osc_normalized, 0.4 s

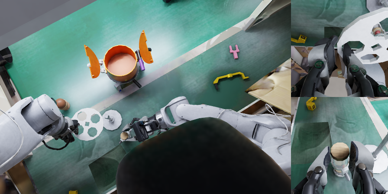R 245 84 121, -1 97 -25, 100 1 0, 31. L 320 252 201, -17 -3 -98, 23 -97 -1, 7. Camera 192 19 1037, 18 -7 -98, -37 -93 0

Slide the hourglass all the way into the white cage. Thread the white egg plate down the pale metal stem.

[0.004, -0.003, -0.065, 0.000, 0.000, 0.000, 0.67, 0.000, 0.000, 0.000, 0.000, 0.000, 0.000, 1.00]
